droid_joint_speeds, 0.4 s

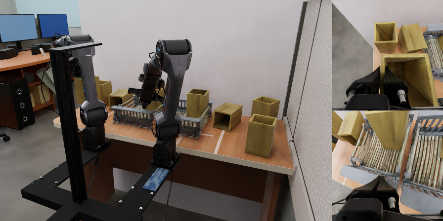R joints 41 71 -36 0 29 30, 211 34 113, 38 35 -86, 26 -93 -26, 0. L joints 59 98 -82 -25 66 69, 274 430 178, 47 -2 -88, -6 -100 -1, 7. Camera -770 -462 515, 87 35 -36, 37 -93 0

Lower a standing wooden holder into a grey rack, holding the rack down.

[0.00, 0.05, 0.07, 0.01, -0.12, -0.01, 1.00, -0.06, -0.06, 0.02, 0.03, 0.00, -0.08, 1.00]
